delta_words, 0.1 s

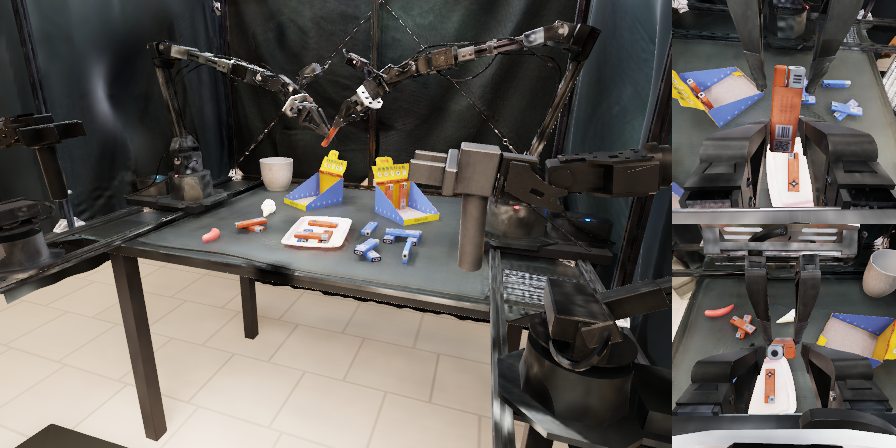R 9 76 1043, -77 57 29, 35 1 94, 32. L -23 100 1055, 76 58 -29, -31 -6 -95, 24. Camera 350, 0 32 95, 100 0 0

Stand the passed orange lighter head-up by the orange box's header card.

R left 1 up 1 tipaway 0 close 32 L near 1 close 24
